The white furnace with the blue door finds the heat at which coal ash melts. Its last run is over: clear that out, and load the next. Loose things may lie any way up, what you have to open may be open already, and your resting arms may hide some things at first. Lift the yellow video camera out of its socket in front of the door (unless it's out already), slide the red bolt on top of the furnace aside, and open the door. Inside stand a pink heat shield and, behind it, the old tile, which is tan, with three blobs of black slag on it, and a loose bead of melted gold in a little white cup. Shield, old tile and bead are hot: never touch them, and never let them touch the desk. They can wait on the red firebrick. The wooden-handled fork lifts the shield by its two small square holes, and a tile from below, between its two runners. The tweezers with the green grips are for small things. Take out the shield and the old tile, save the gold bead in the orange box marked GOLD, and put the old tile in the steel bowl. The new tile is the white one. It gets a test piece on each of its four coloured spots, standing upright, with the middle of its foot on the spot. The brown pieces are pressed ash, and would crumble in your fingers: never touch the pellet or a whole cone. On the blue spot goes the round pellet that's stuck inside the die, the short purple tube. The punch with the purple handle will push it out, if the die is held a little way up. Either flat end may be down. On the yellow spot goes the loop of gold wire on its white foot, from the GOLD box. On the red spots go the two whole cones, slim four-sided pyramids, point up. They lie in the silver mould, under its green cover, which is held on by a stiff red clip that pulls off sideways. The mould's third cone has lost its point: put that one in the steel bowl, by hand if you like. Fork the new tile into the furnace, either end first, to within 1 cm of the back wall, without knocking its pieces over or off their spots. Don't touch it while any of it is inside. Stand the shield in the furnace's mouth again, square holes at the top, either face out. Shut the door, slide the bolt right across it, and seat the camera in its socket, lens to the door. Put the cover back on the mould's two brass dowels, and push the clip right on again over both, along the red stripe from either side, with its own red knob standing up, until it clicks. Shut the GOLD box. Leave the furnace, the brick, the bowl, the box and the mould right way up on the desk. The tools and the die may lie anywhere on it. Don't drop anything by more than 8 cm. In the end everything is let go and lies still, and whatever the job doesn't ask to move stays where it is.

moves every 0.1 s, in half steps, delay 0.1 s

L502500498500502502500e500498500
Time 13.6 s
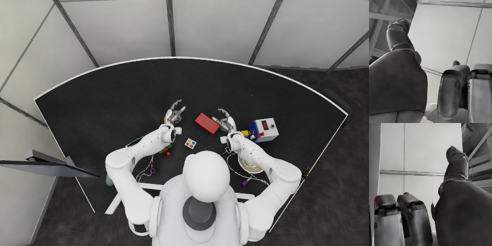C567 R548779378413502549456452424096e618738277 L498767388582468547480562576096e420739292

L507500491502504506500e498492502
L515500483505508514500e494482506
L518502477508512522500e492474507
L518506469510514525500e490468507
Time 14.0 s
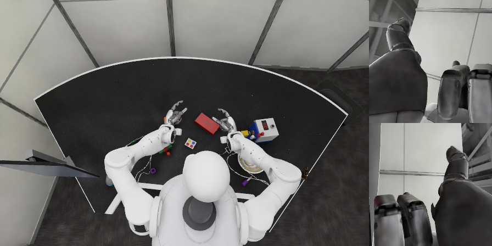C567 R548779378413502549456452424096e618738277 L501767385587474542480558579096e419736293

L515510461510516531500e486460507
L509514457513516535500e484454507
L501520454513518537500e484450505
L488526447513518539500e482446501
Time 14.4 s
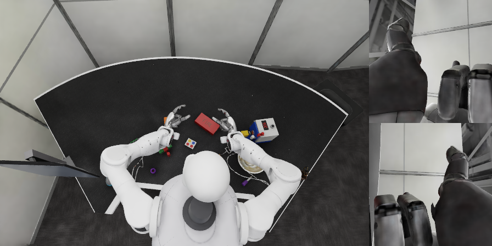C567 R548779378413502549456452424096e618738277 L504771376595493529477547585096e416728294

L474532446513516541500e480442495
L462534445511516541500e477442492
L450534441511514541500e477442486
L440534440511512539500e477442482
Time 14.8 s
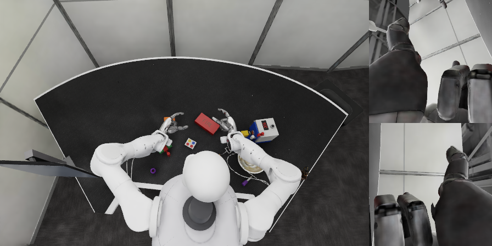C567 R548779378413502549456452424096e618738277 L498778363596521517477532592096e412716293

L432532441509512535500e476444478
L427528439506510534500e476448474
L429522439506506530500e478450472
L434516441504506526500e480456469
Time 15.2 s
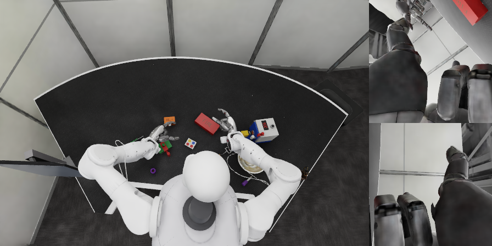C567 R548779378413502549456452424096e618738277 L483785349588545511478520595096e407704288

L438514440504506522500e480462467
L444510444503502518500e482468469
L454506447503502514500e484472471
L461504453501502512500e486478473
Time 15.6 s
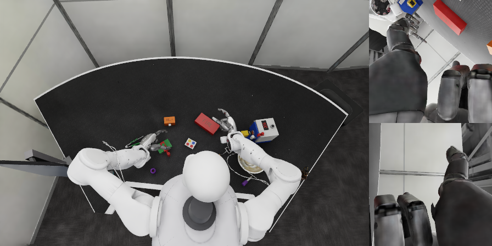C567 R548779378413502549456452424096e618738277 L470789336581558509478515596096e403697282

L471502460501502508500e488482475
L478502468500500506500e491488481
L486500475e493490484
L493498486e495494492
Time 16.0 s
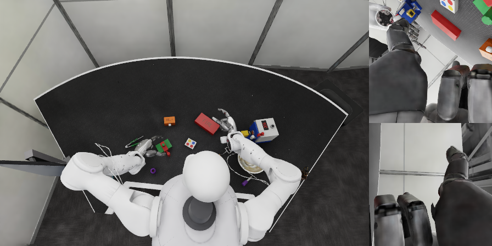C567 R548779378413502549456452424096e618738277 L464790328577563509478513597096e401693277

L498498496e498498496
hold
hold
hold
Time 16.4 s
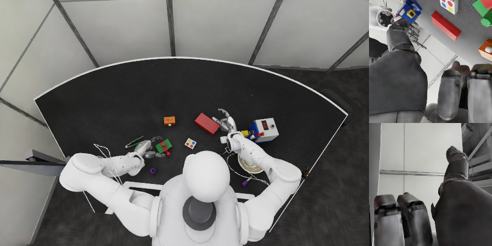C567 R548779378413502549456452424096e618738277 L464789327577563509478513597096e400693276

hold
L496502496500500502500e500498498
L485510489501502508500e495500492
L470520480503502512500e491500485
L458528471503502516500e486502479
L451534461503504520500e484502473
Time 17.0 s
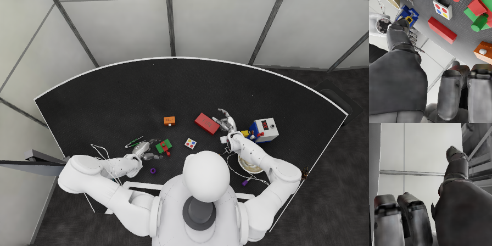C567 R548779378413502549456452424096e618738277 L459793323573568508479511597096e399693274

L449536454504506522500e482504469
L450536447504506522500e481506465
L454536445503506520500e481510465
L460536441503506518500e483512465
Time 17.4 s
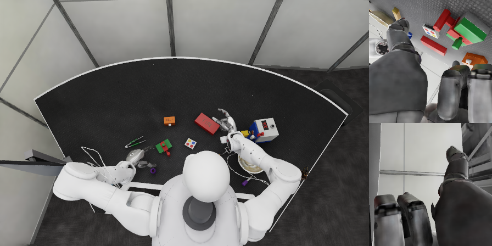C567 R548779378413502549456452424096e618738277 L448801312561579507482505598096e395694267

L468534442503508516500e484514467
L476530446503508512500e486514471
L482524451503506510500e488512475
L491518459503506508500e490510479
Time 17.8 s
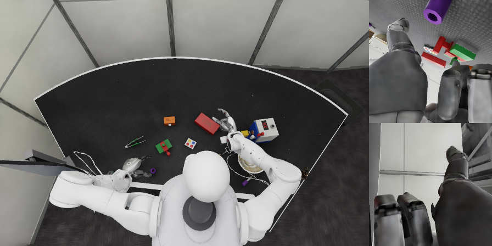C567 R548779378413502549456452424096e618738277 L442808300552585505488501599096e392697261

L496512468502506504500e493510484
L499508482e495506490
L500502494e498504496
hold
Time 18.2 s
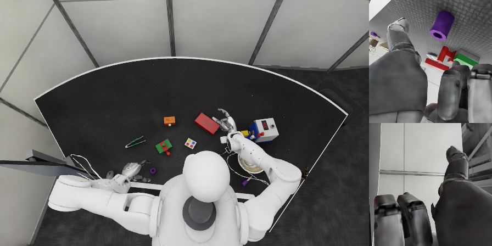C567 R548779378413502549456452424096e618738277 L441810294550587504491500600096e391698258

hold
hold
hold
L502502504500500502460
L505504508500498502460
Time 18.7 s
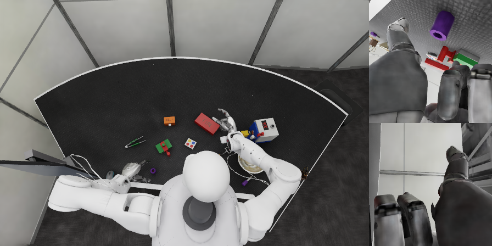C567 R548779378413502549456452424096e618738277 L441810294549587505491500600084e391698258

L507506508500498500477
L507506508e501508510
L508514505e498516504
L510524499
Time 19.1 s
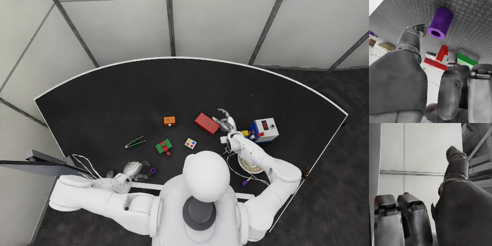C567 R548779378413502549456452424096e618738277 L442811296549587506490499600049e390700258

L510518499
L510516499
L512522499
L508516499
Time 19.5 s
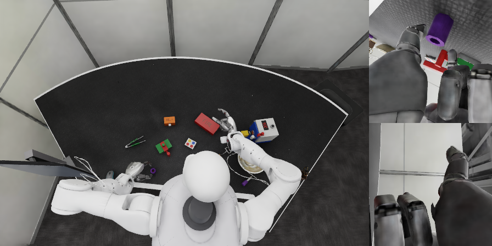C567 R548779378413502549456452424096e618738277 L445815297549587505491499600049e389706254

L506514500
L508518501
L508514499
L508514499
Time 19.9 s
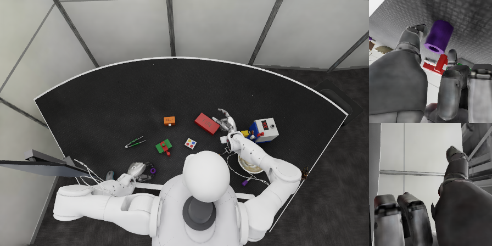C567 R548779378413502549456452424096e618738277 L446819297549587505490499600049e388712249

L508516499
L508514501
L506510502
L502504500500500500471
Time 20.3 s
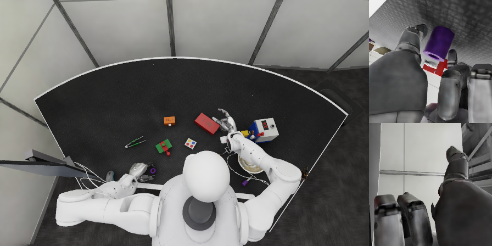C567 R548779378413502549456452424096e618738277 L448822297549587505490499600049e387716245

L500500500500500500471
L500500500500500500491
L500500500500500500492
L500500500500500500492
hold
L500488500
L500476500
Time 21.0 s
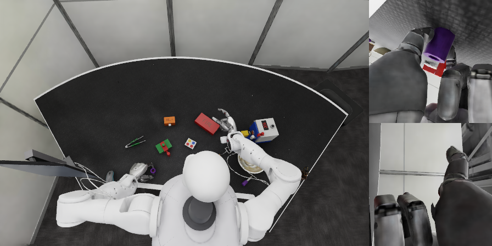C567 R548779378413502549456452424096e618738277 L448821297549587505490499600030e387716245

L500472500
L500472500
L498478500
L498490500
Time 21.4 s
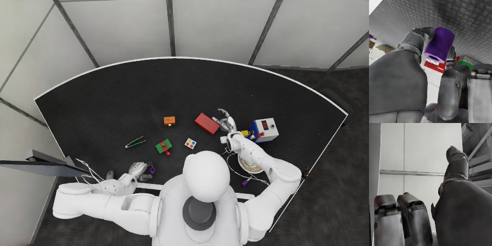C567 R548779378413502549456452424096e618738277 L448816297549587505490499600030e388709252

hold
hold
hold
R498500498500498498500e500498500
R493504492501496492500e502494502
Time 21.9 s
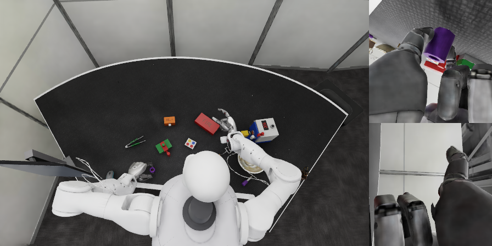C567 R548779377413503548456452424096e619737277 L448815297549587505490499600030e389707253

R487508483503490486500e502486504
R482514473504486478500e504478506
R479518465508482469500e506472506
R483524459508478465500e508468505
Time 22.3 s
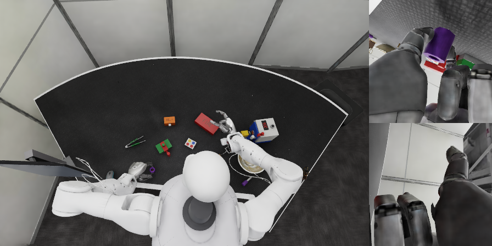C567 R545781373410513541457460419096e619734278 L448815297549587505490499600030e389707253

R490530451509476461500e510462503
R500536444511476457500e510458501
R510540439511474453500e512454499
R523542434511472451500e512450497
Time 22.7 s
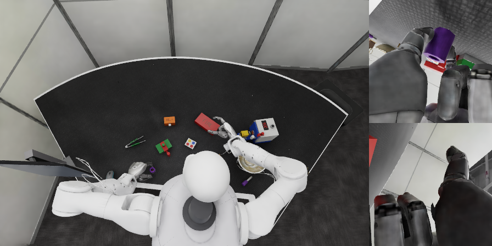C567 R543788361412539526464479409096e621725278 L448815297549587505490499600030e389707253

R535544431511472453500e514448493
R547544428511474453500e513448489
R559542424511474453500e515448485
R567536421511474455500e515448479
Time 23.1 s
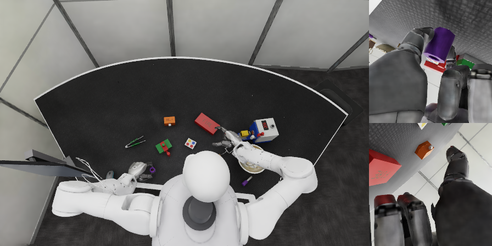C567 R552798345427567513480497402096e624715277 L448815297549587505490499600030e389707253

R569532421511474459500e512450477
R570528419509476463500e512454473
R570520417508478467500e514456469
R564514419506478471500e512458467
